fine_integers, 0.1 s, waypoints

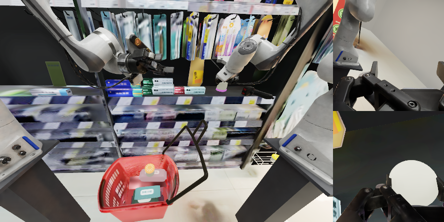R 466 -426 72, 73 -21 -65, -27 -96 0, 60. L 101 -16 233, -53 -85 5, -73 48 49, 88. Camera -306 2 268, 88 -3 -48, -2 -100 1
46638,-42558,7180,27261,-3745,12535,5991,10077,-1560,23336,10655,-11051,3968,8760

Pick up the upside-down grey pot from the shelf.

46230,-42634,8050,27305,-3450,12384,2021,10058,-1608,23398,10618,-10992,3993,8760
